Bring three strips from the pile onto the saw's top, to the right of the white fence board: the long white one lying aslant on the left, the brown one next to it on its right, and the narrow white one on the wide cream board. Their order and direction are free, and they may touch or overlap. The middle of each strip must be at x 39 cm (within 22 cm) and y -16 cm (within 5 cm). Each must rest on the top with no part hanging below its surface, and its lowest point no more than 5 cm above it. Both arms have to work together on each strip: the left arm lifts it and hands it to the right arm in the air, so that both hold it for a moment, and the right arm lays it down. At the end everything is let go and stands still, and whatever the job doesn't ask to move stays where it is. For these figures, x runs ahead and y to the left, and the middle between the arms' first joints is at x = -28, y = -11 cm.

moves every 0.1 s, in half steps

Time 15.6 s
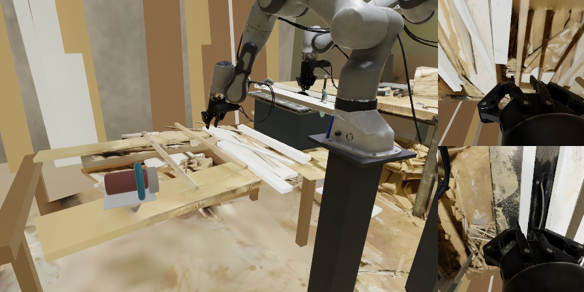C522 R623581652500600499409500459021e709473580 L489614595482594529416500446045e558474525

R500504502
hold
hold
hold
hold
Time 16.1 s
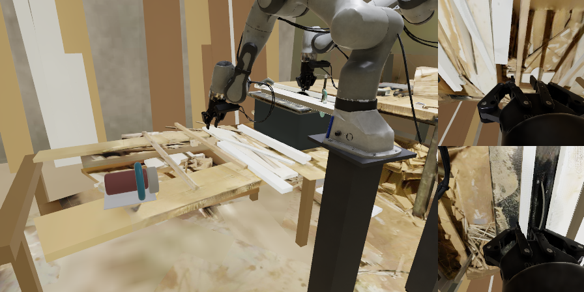C522 R623582653500600500409500459021e709473580 L489614595482594529416500446045e558474525

hold
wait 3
R500498500500500500514 L498518500
R500496500500500500510 L494536502
R500496500500500500510 L490564507
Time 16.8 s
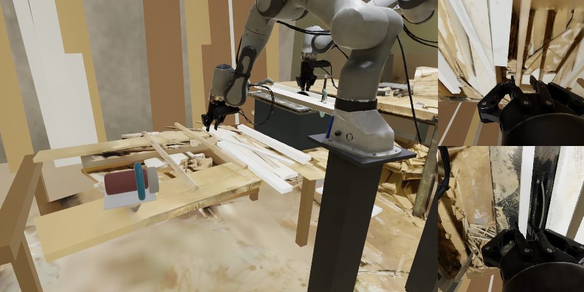C522 R623581653500600500409500459029e708473580 L489619595482594529416500446045e556479526

L487576511500498502500
R500482498 L489574513
R500462500 L491566511
R500422496 L493548511
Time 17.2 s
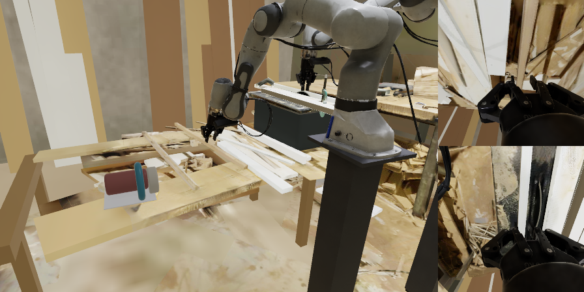C522 R622575653500600501409501459031e709470579 L487634596481594528416499446045e555493527

R499400492 L494540506
R499394490498500500520 L496528504
R499402490498500500520 L498522504
R497434490498500500518 L498508504
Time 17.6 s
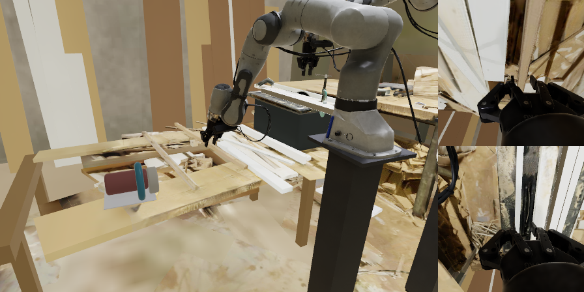C522 R622554652500600501409501459046e711460575 L486640597481594529416500446045e554499527

R497454492498500500508
R498484496
hold
hold
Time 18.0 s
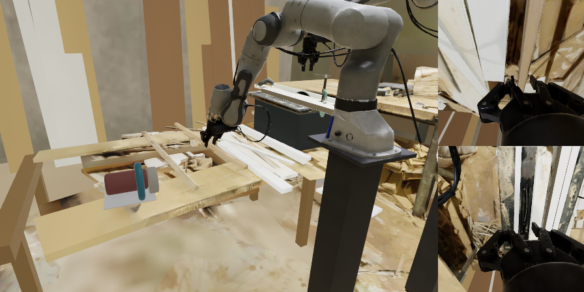C522 R622550651501600500409501459050e711458574 L486640597481594529416500446045e554500527

hold
hold
hold
hold
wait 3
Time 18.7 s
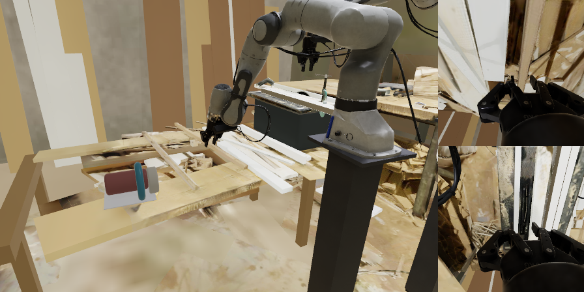C522 R622550651500600500409500459050e711459574 L486640597481594528416500446045e555500527

L500502498500500500460
L500502498500500500460
L500502500500500500460
L500502500500500500468
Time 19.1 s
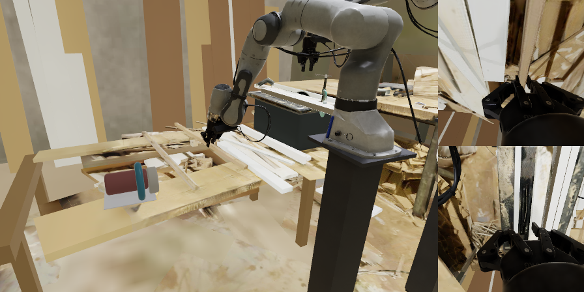C522 R622550651500600500409500459050e711459574 L486640597481594528416500446022e555500527

L500502500500500500477
L500502500500500500480
L500502500500500500480
R498494500500506500500 L500488500500500500480
R496488498500514500500 L500474500
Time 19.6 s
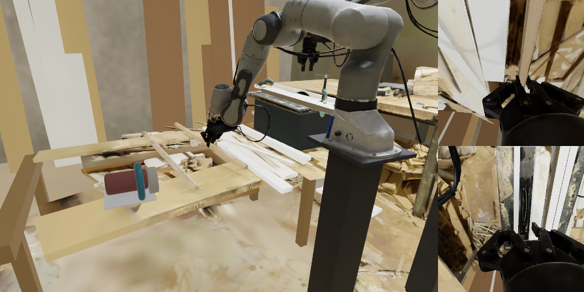C522 R621550651500600500407500462050e711458574 L486639597481594528416500446020e555498527

R493476492502526500500 L500444498
R491470491502532500500 L502424496
R491462489500540500500 L508400495
R491460489500544500500 L512386495500502498490
